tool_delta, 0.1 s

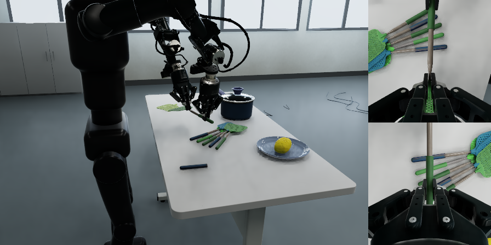R 87 396 1138, -5 97 25, 87 -8 49, 13. L 17 394 1262, 27 90 -35, -85 6 -52, 8. Camera 509, 0 35 94, 100 0 0

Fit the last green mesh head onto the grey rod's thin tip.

R500500500500500500487 L508499503501486502492
